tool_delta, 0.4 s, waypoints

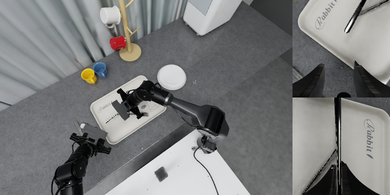R -118 659 188, -53 84 -11, -61 -29 74, 4. L -225 633 60, -4 83 55, 89 28 -35, 39. Camera 760, 0 93 36, 100 0 0

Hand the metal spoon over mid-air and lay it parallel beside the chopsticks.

R528497498503505482496 L545521500488511534501
